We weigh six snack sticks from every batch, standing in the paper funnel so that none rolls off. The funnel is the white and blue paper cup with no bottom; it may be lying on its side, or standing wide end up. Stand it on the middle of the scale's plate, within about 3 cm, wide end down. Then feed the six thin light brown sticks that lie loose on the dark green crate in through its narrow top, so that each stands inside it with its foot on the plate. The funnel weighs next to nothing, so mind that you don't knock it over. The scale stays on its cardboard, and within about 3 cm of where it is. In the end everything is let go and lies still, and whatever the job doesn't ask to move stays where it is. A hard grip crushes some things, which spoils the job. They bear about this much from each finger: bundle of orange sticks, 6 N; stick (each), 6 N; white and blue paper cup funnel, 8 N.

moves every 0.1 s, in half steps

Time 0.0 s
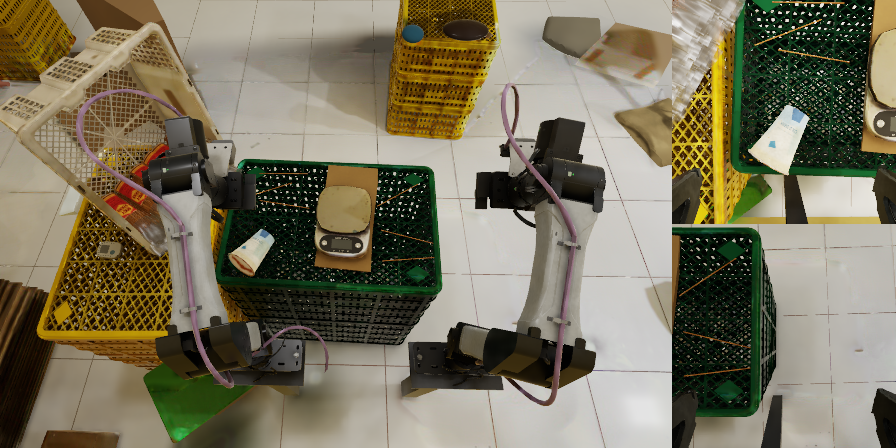C562 R581667358503588547600499496090 L445668360503589545600498498090

L502508500487508505500
L502516498474514509500
L506532499463520513500
L508544493458524514500
L511560486456526515500
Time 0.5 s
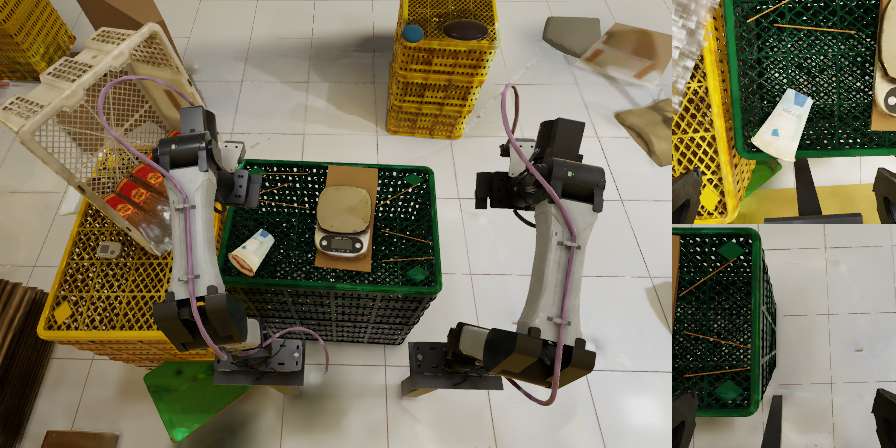C562 R581667358503588547600499496090 L446674361502596528599501489090

L511568486456526517500
L513576488458526518500
L511586488456526517500
L505566485465518513500
L504566489467518512500
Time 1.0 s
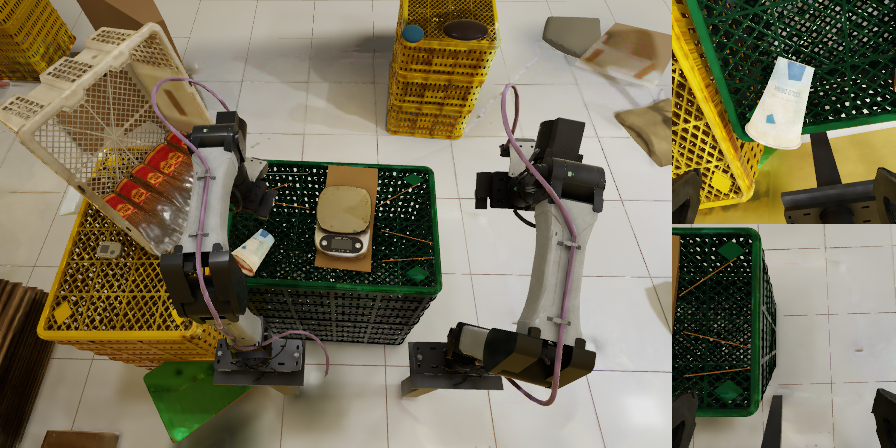C562 R581667358503588547600499496090 L449688361496600504596505473090

L506568491467518513500
L506560491471516510500
L506568491467518512500
L502564490469518512500
L504556491471516510500
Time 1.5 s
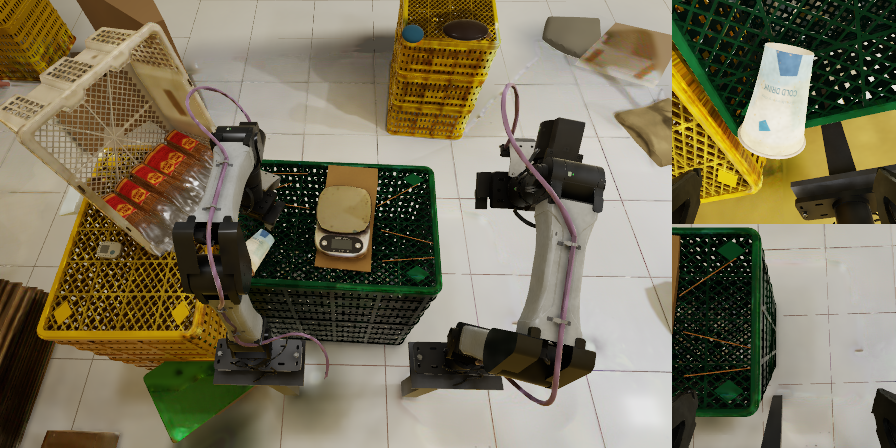C562 R581667358503588547600499496090 L450699361490599488593505464090

L502552488471516510500
L499544487473516511500
L499538485473516511500
L499536484474514509500
L497522483480510506500
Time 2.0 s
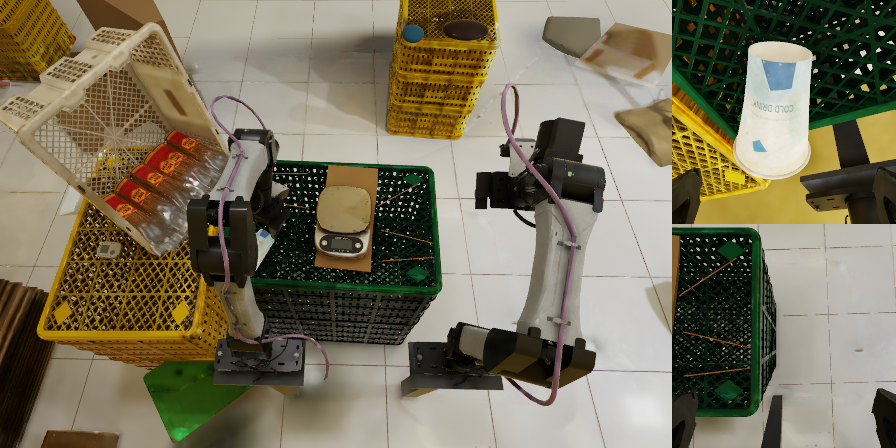C562 R581667358503588547600499496090 L451709362483596476589504455090

L496516481480510506500
L496514479478510508500
L496520479476510509500
L497520477474512509500
L495514474474512509500
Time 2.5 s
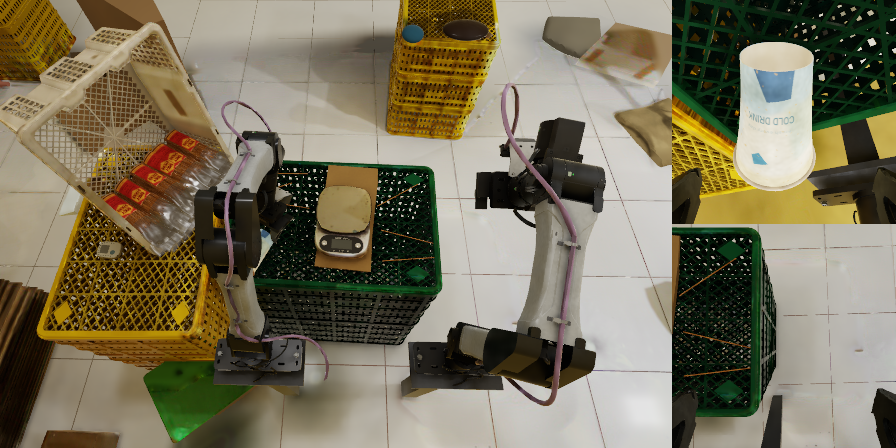C562 R581667358503588547600499496090 L451713361479593470587504450090

L495508474476510507500
L495502476478508506500
L495496476483504505500
L496492479485504503500
L496490479485502503500
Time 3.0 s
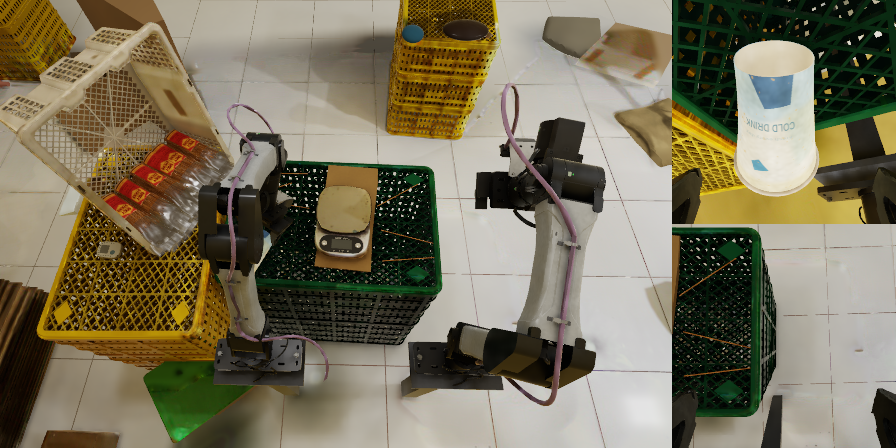C562 R581667358503588547600499496090 L451715361476591467585503448090

L498490479485502503500
L498490479485502503500
L497492483487502501500
L499494487492502500500
L500496492
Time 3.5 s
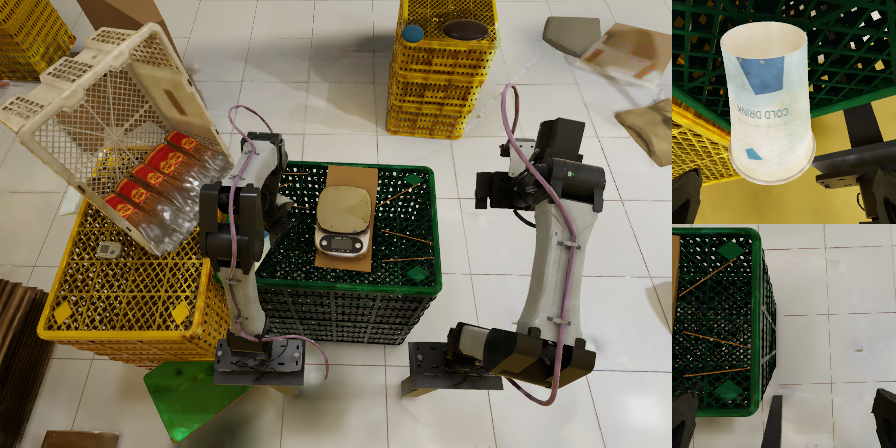C562 R581667358503588547600499496090 L451714359475589461585501447090

L501498496
hold
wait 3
L499524514
L497548524502502500500
L493568523
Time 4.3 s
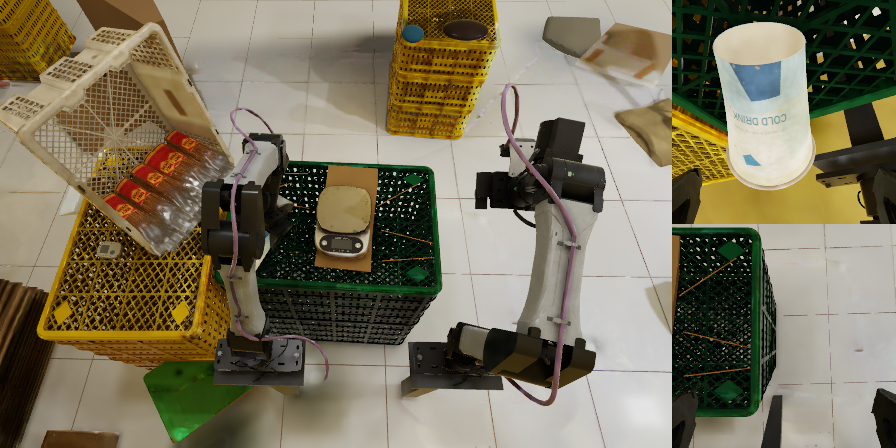C562 R581667358503588547600499496090 L451717359474588459584500446090

L490572520
L487564512
L490546508
L487540505
L485538501
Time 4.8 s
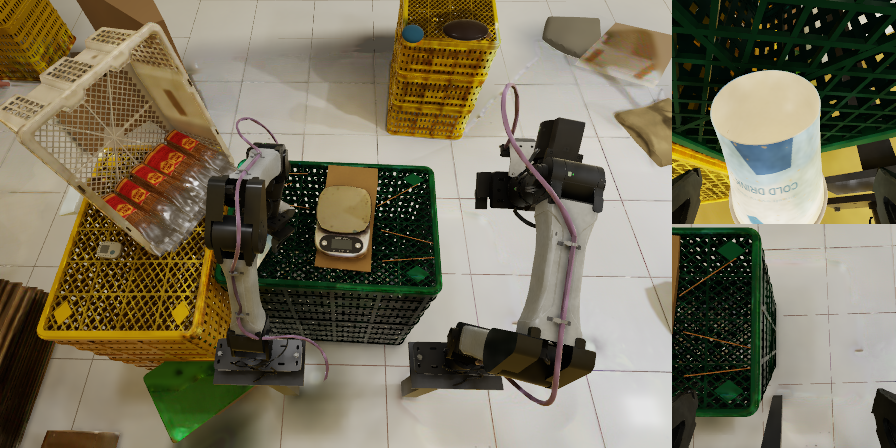C562 R581667358503588547600499496090 L450726360474588461583500444090

L484538497
L486534497
L488532498
L488530498
L487532495
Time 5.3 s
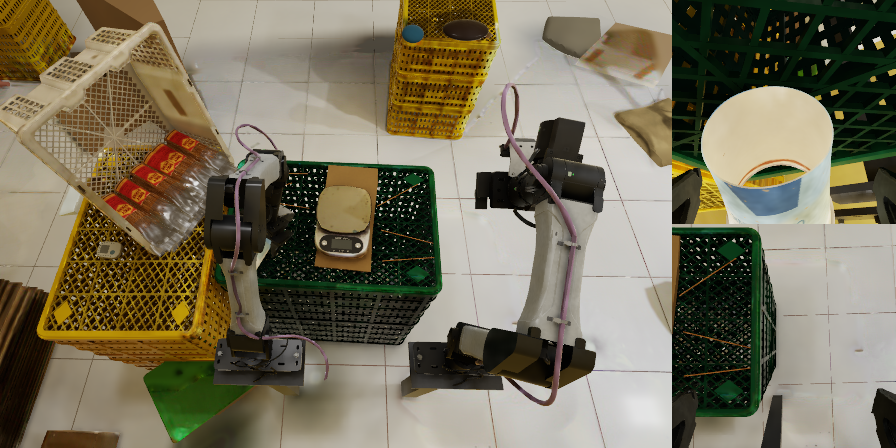C562 R581667358503588547600499496090 L449730359474588461583500444090

L487530495
L488524498
L490518500
L492514500
L492512498
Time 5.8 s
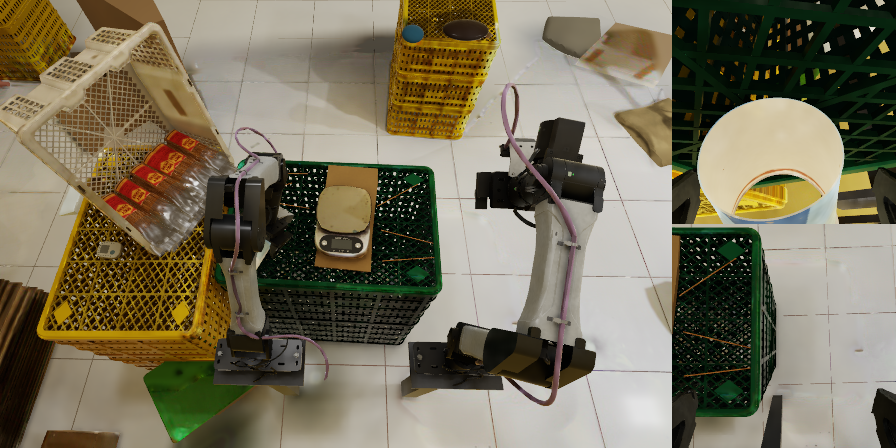C562 R581667358503588547600499496090 L448732359474589462583501444090

L493512496
L493510496
L496506497
hold
hold
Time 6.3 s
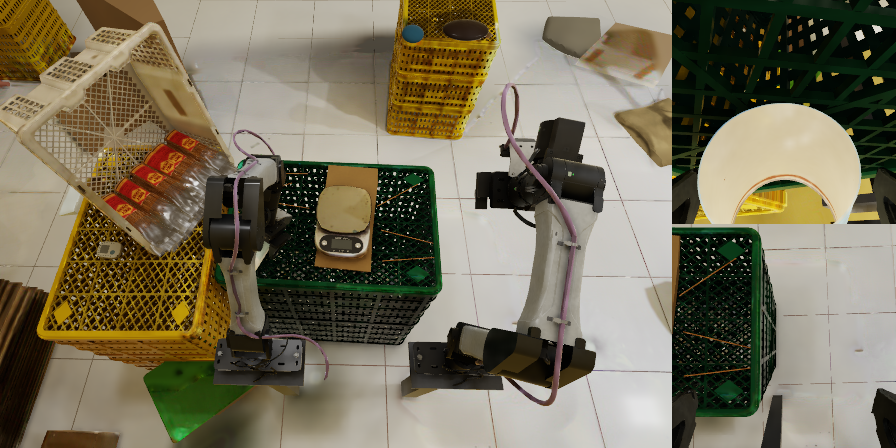C562 R581667358503588547600499496090 L447733359474589462584501445090

hold
hold
L500500500498500500472
L500500500500500500472
L500500500500500500485
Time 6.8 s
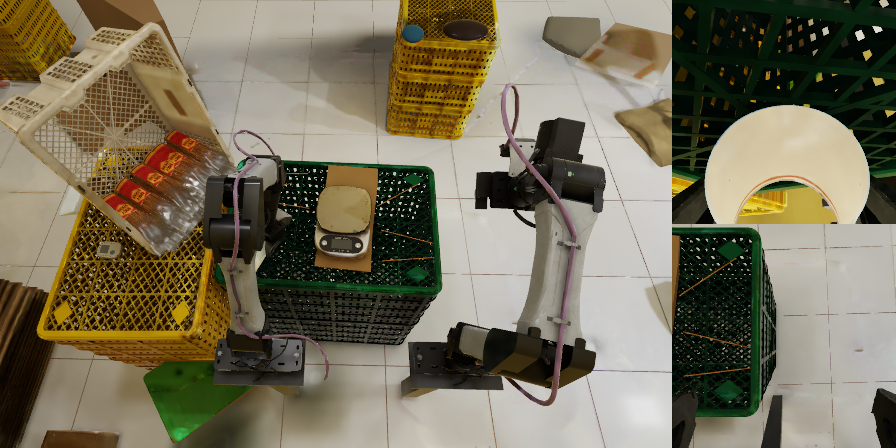C562 R581667358503588547600499496090 L447733359474589462584501445065

hold
hold
hold
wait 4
R500502500497510504460 L501474496
R500504500497520505460 L502450492
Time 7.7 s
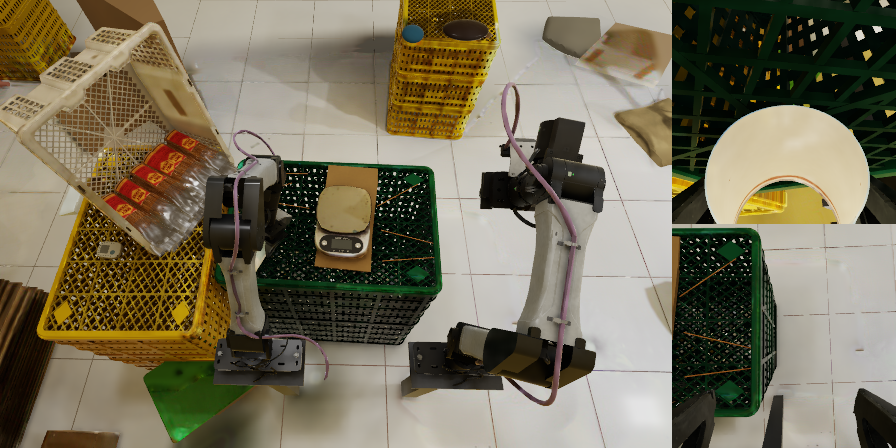C562 R582667358504588547600499493061 L447733359474588461584501445064

R498508500494530509460 L502422488
R496512501494534511468 L506396489
R494516501494534511478 L510380490506500501500
R496520499492534509494 L512378482505500503500
R496520499492528507500 L513398478
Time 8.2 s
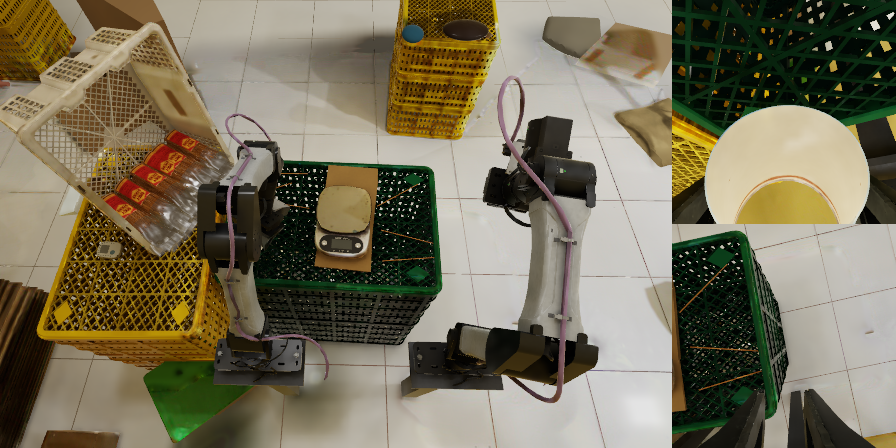C562 R580668358507589545597504478019 L448720358474589463584502445064

R496524499492528509500 L517400477510500510500
R496528501492530509500 L521398478521498517500
R496524501494526507500 L520408482523498517500
R493528505494528507500 L519412490533496519500
R492530507494532507500 L517422495536494522500
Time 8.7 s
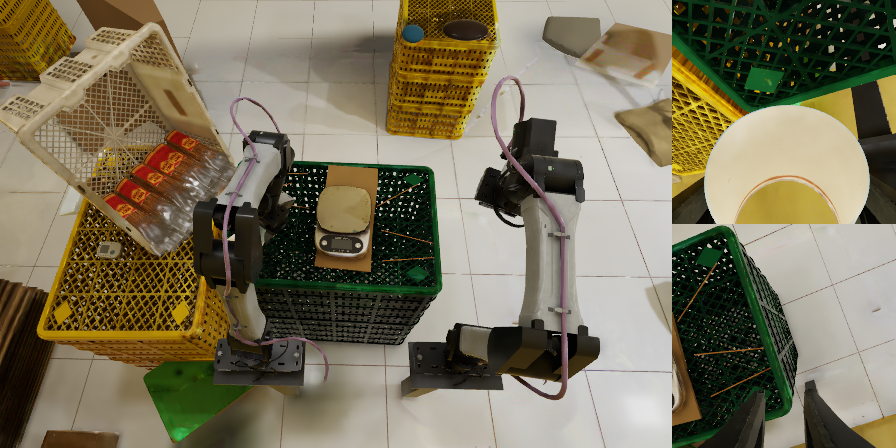C562 R579673358509591540593507463019 L451705356467590472582513445064

R490538508494536509500 L521428498544492523500
R490542508494538509500 L525428499548492522500
R490544508494540509500 L526434503553490519500
R490544510494540509500 L525442505554488517500
R489546512494540507500 L527452510554486515500
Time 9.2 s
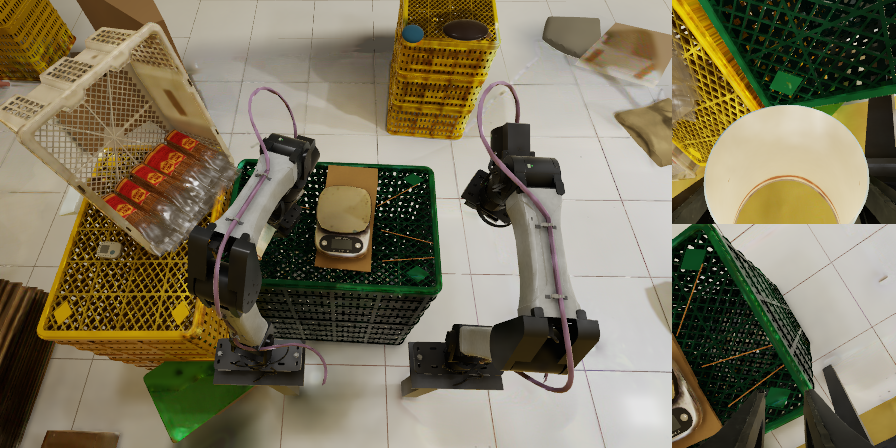C562 R576681359510594533581511443019 L458694355456590498580538453064

R487548512494540507500 L529458518559486512500
R487550512494540507500 L534462525562486509500
R488552510494540507500 L537462528564484505500
R488552510494540507500 L538464532565484501500
R486554509494540507500 L539466537566484499500
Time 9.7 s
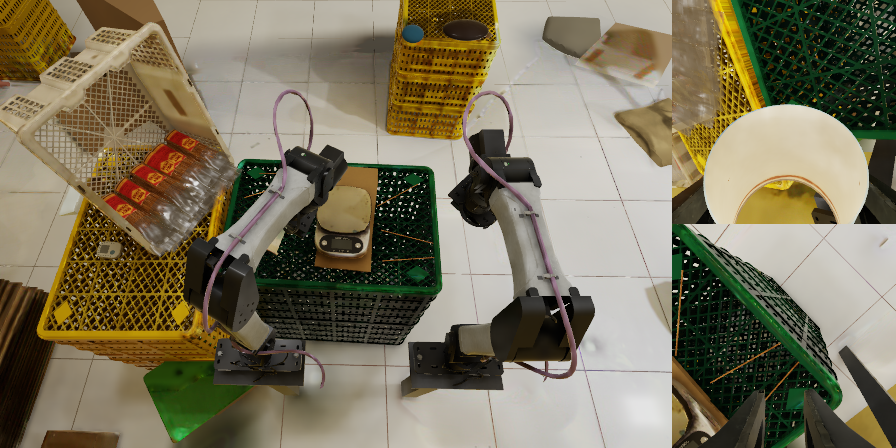C562 R572691361511596526566512426019 L466690358450584522578554469064

R486554509496540507500 L541470539566484495500
R486554509494540507500 L544470542569484492500
R486554509494540507500 L546472544570484488500
R485554511494540507500 L548472547570484486500
R484556507494540507500 L549474549569484482500
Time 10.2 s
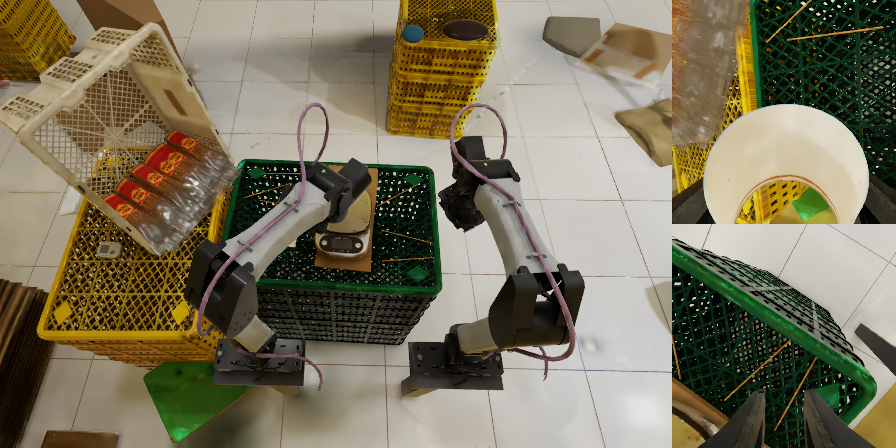C562 R569701363510597520549513414019 L474690362450576542580559489064

R485556505492540507500 L551474549570486480500
R485554505492538507500 L553476550568486475500
R485554505492538507500 L553478552569486473500
R483554503492538509500 L555480552567486471500
R484554501492538509500 L554482554568486469500
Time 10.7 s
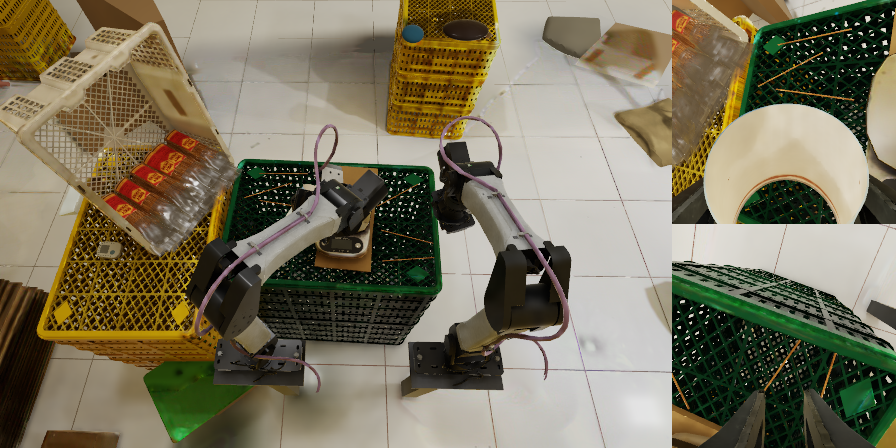C562 R565712365510598515526512404019 L483691369454563563586550513064

R482552500492538511500 L556484555566488467500
R482550498492538511500 L556488555564488466500
R482548498490536510500 L556492555563488464500
R482548496490536510500 L558494553563488462500
R483546494488536510500 L558496553561488460500
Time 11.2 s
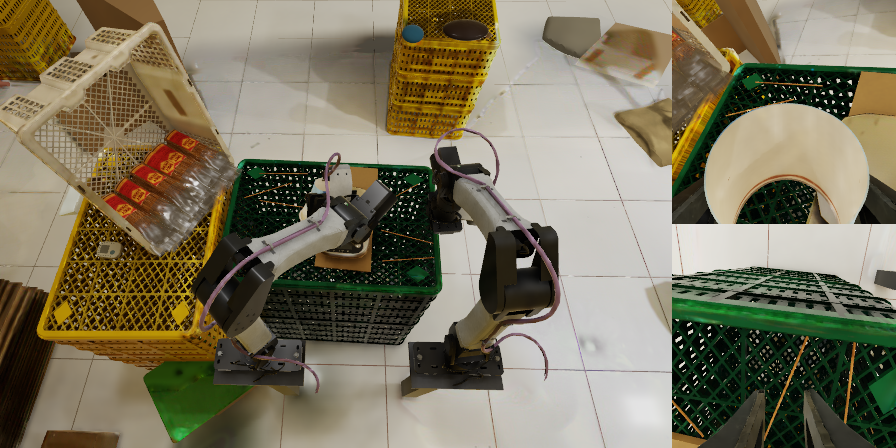C562 R563720367507599511505510401019 L490694375458551576590533528064

R486544491488536510500 L560496553560490457500
R488538489488534510500 L558502553553490460500
R490532488490530508500 L553504550546492465500
R493526486491524506500 L548502543539494471500
R495522485491520506500 L540498535532496476500
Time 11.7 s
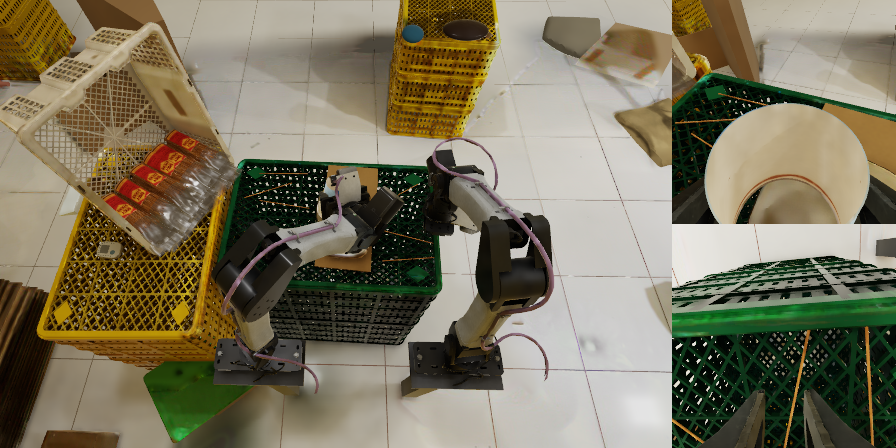C562 R561725368502600508485508401019 L499702384462539584592511537064

R497520485489518504500 L531494527526496481500
R497520483489516504500 L527494520522496484500
R500520482487512503500 L520496514517498487500
R500516482489512504500 L516498511514498491500
R500516482489510504500 L516498510512498492500
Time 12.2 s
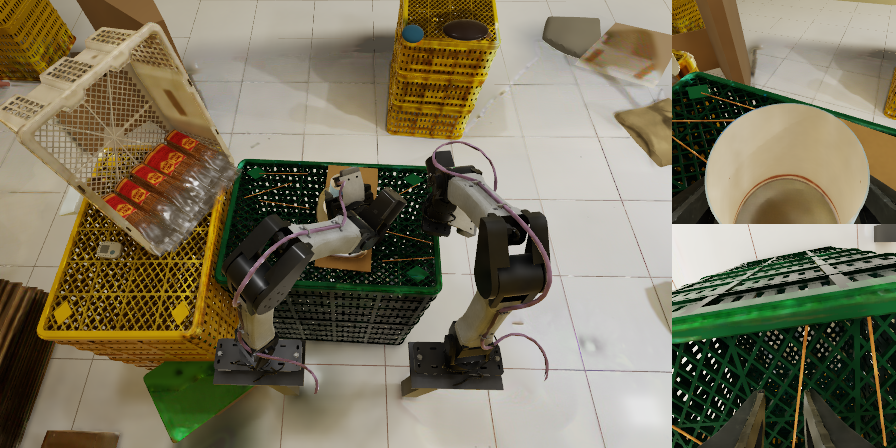C562 R560727368500600507477506403019 L502705387464536586593504537064

R502516482489510502500 L516500511512498492500
R502518482487510501500 L514500511512498492500
R504516480487510501500 L514492509512498492500
R504514480487506501500 L511488506512498492500
R504510480490504500500 L509486506511498494500
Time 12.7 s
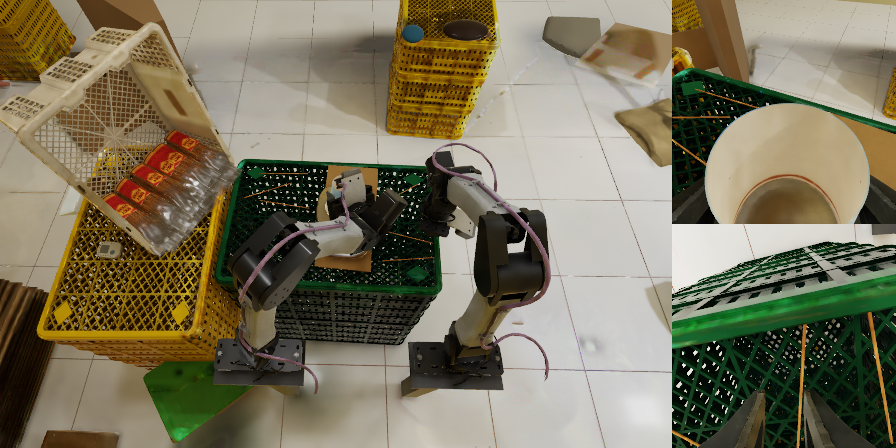C562 R560728368499600506473505404019 L502707387464536586593504537064

R504510480490504500500 L509484506511498494500
R504510480490502500500 L507486504509498494500
R504508482490502500500 L507486504509498494500
R504506482492500500500 L505488503509498496500
R501504486494500499500 L506490501507498497500
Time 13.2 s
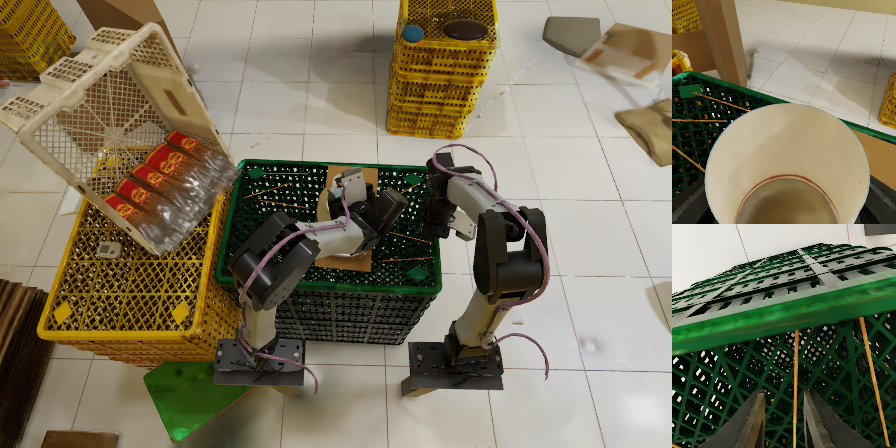C562 R560729367499600502472502404019 L503706388464534587592500538064

R502502490 L504494499
R501500496
hold
hold
hold
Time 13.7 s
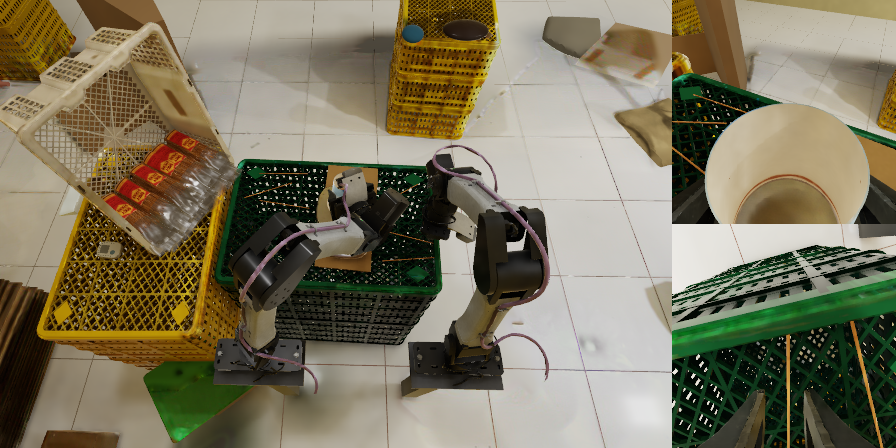C562 R560730366499600501472501404019 L503705388463532587592500539064

R502518498 L502508502
R505534497 L502512502
R505542497 L502516502
R505536507 L500512500
R505530515506500499500 L500514500
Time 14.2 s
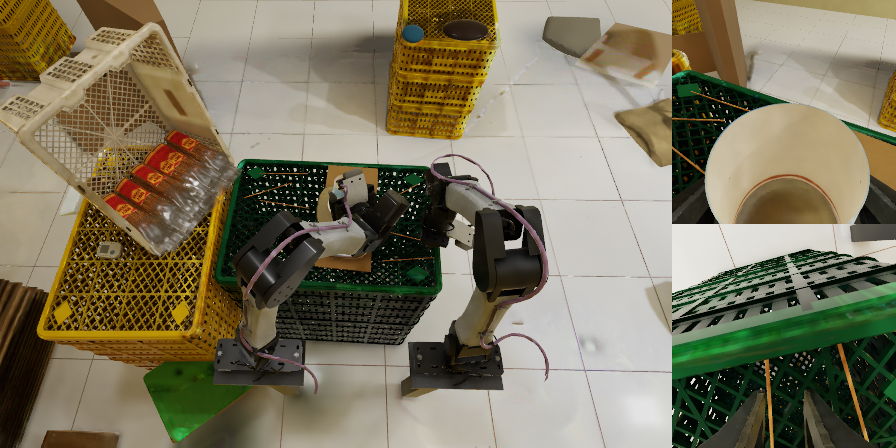C562 R560735363499600498472498404019 L504707388463533587592500539064

R504526519508500500500 L498516500
R503524517506500499500 L498518500
R503520515 L498516498
R501518515 L498516500
R501516515 L498518500
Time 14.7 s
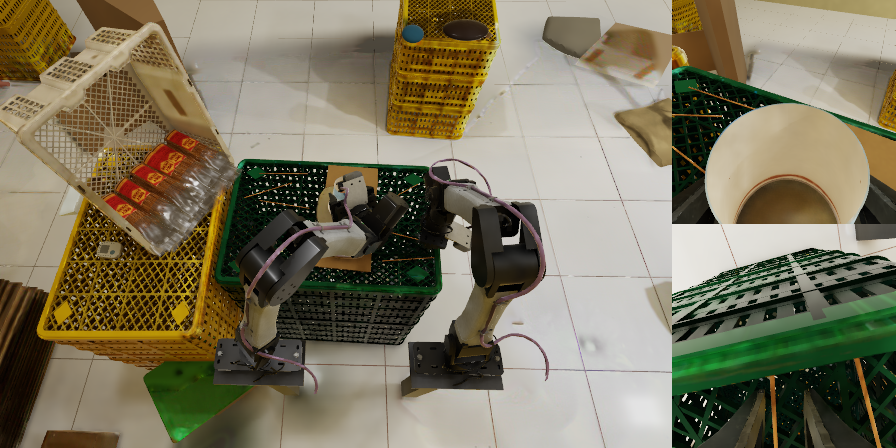C562 R561739363499600499472499404019 L504709388463533587592500539064

R501518513 L498522500
R502514511 L498518498
R502508511 L498510498
R502508511 L498504500
R502508511 L498504500
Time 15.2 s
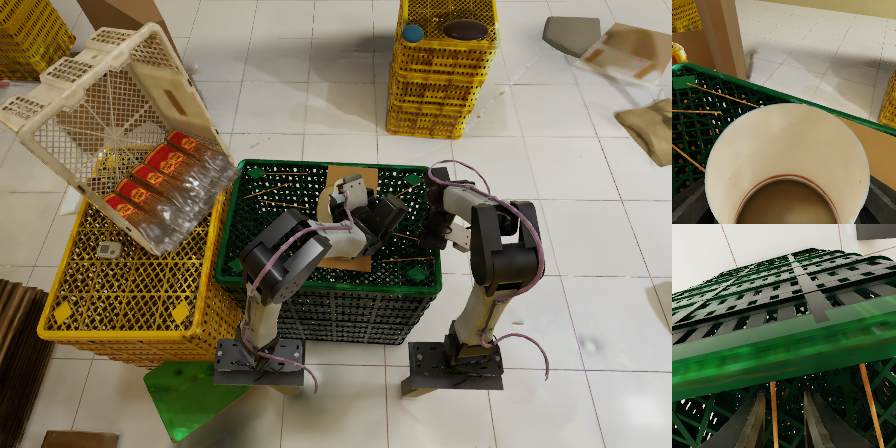C562 R561740364499600499472499404019 L504711388463532587592500539064

R502508511 L498506500
R502508511 L496506497
R502508511 L498506498
R502508511 L498506498
R502508511 L498506498
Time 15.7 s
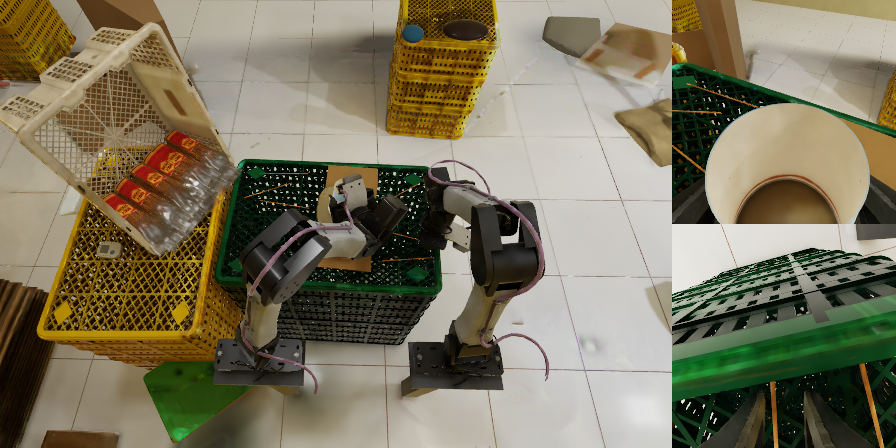C562 R561740364499600499472499404019 L504711388463532587592499539064

R502508511 L498506498
R502508511 L498506500
R502508511 L498506500
R502508511 L498506498
R502508511 L498506498
R502504511 L498504498496502501525
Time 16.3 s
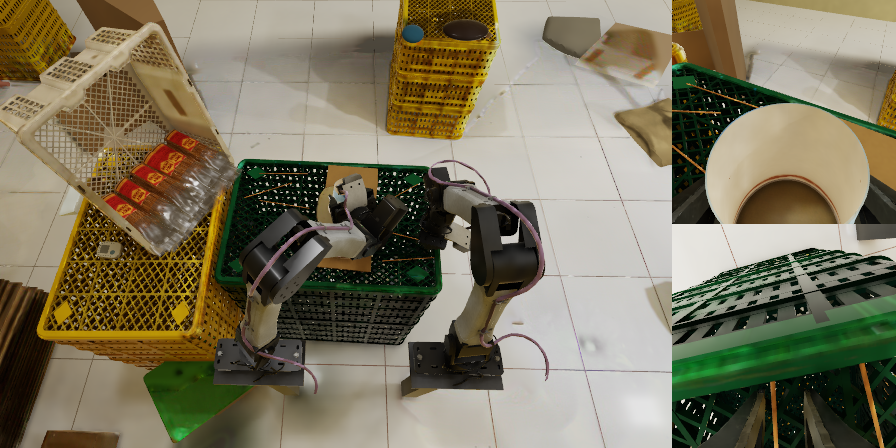C562 R561740364499600499472499404019 L504712388463532587592499539069

R502500511 L498504498496502501525
R502500511504500501486 L500502500498502500515
R502500511504500501486 L505492503
R502500509504500501495 L505490505
R503500507 L505490505
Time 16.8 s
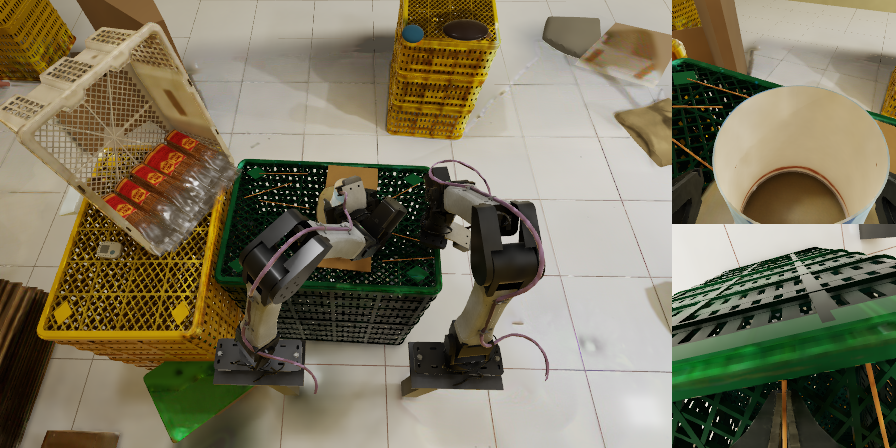C562 R561740364499600500471500404002 L503713387464534587592501538088

R501500504 L503490505
R501500504 L503490505
R501500504 L505490503
R501500504 L505490503
R501500504 L504492503
R501500504 L503492505
R501500504 L502492502
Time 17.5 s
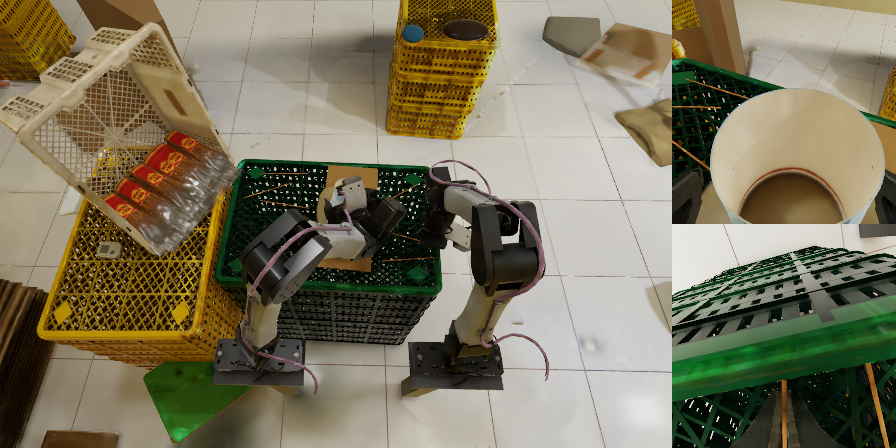C562 R561740364499600500471500404002 L504713388464533587592500538088

R501500504 L502494502
R501500504 L502494502
R501500504 L502494502
R501500504 L502496500
R501500504
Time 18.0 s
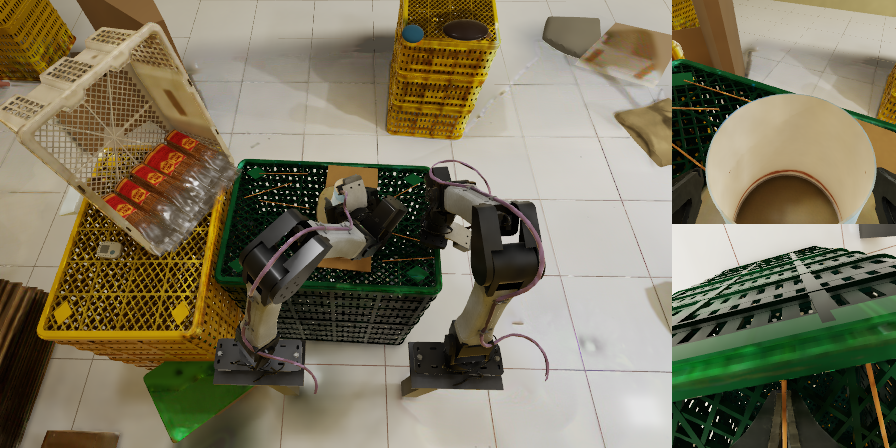C562 R561740364498600500471500404002 L504713388464533587592499538088

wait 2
L508486473
L517474448
L518470442
L493450456498494498500
L459438471495486497500
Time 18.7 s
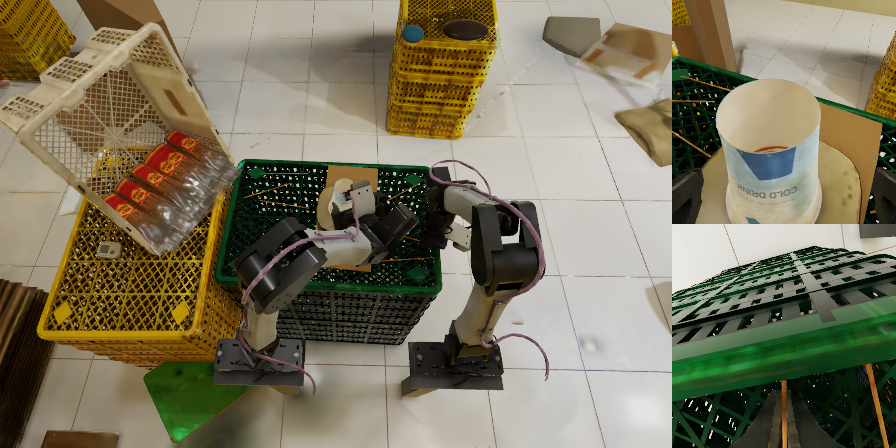C562 R561740364498600500472500404002 L508707381468535588594497535088

L443430480493484496500
R500468502 L435434489486478489500
R498434502 L429452496477476483500
R491406504510488492500 L425472499468472479500
R487382505517476485500 L423486496462472476500
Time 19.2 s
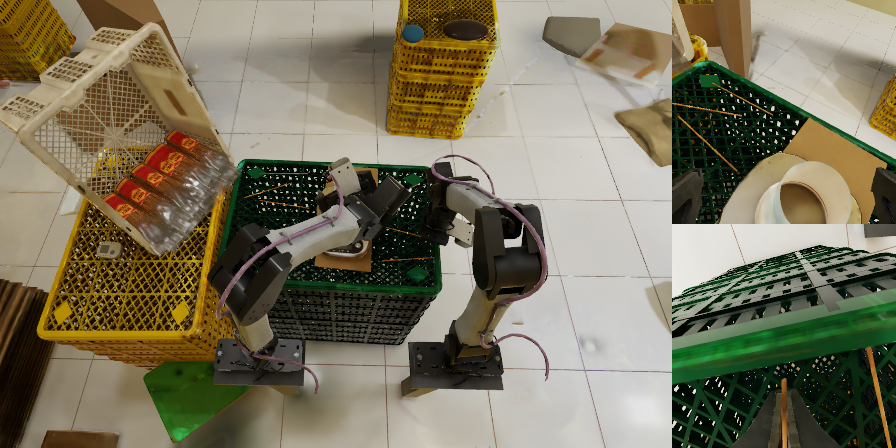C562 R561734366500600505473504404002 L498691383461544581587487548088

R488406500515478487500 L443502488468482485500
R487428493513474484500 L442508486467482483500
R491444492514470480500 L437510489466480479500
R489440494519464475500 L428506501465474472460
R487436495524460474500 L423506506466472468460
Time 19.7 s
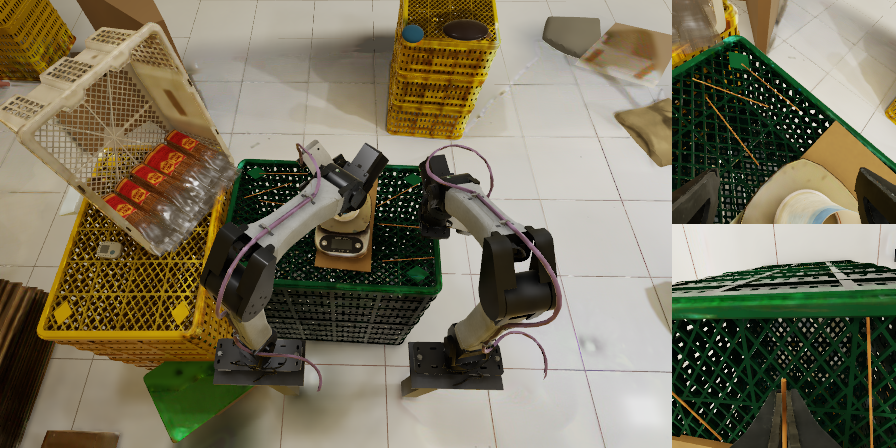C562 R559723367506598517489517402002 L488689386459560568577483561071

R488438500528460473500 L426524503462474468460
R489442504528460473500 L428540501459476469469
R489442506530460474500 L432554502457476469478
R486440509530460474500 L438570505457478469492
R483438511532460474500 L442582506456478466500
